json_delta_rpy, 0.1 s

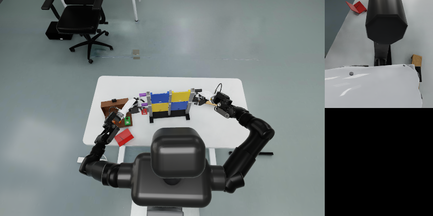R 500 -159 183, -10 75 -65, 99 13 0, 31, tips -54 112 197, -55 179 187, -64 128 153, -84 130 144, -104 131 134. L 463 170 186, 15 -98 -13, 97 12 21, 31, tips 39 125 192, 44 183 195, 56 130 159, 76 134 150, 96 137 141. Camera -93 30 1190, 47 2 -88, 3 -100 -1

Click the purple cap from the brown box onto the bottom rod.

{"right": {"position": {"x": 0.4, "y": -4.9, "z": 4.5}, "grip": 0.38}, "left": {"position": {"x": -0.5, "y": 4.4, "z": 2.2}, "grip": 0.40}}
